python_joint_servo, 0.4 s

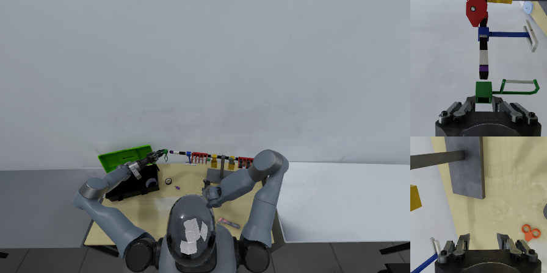R joints -119 -71 70 129 -83 25 -43, 438 -8 154, 62 26 -74, -78 18 -60, 46. L joints 132 38 -51 -69 10 -39 -61, 638 273 276, 60 -80 0, 0 0 -100, 27. Camera -111 -51 1242, 68 2 -74, 0 -100 -3
right.servo_j([-2.083, -1.238, 1.225, 2.258, -1.455, 0.440, -0.745])
right.gripper.move(0.046)
left.servo_j([2.300, 0.664, -0.889, -1.208, 0.168, -0.674, -1.073])
left.gripper.move(0.027)

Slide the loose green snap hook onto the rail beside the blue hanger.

right.gripper.move(0.047)
left.servo_j([2.297, 0.672, -0.889, -1.233, 0.154, -0.651, -1.060])
left.gripper.move(0.000)
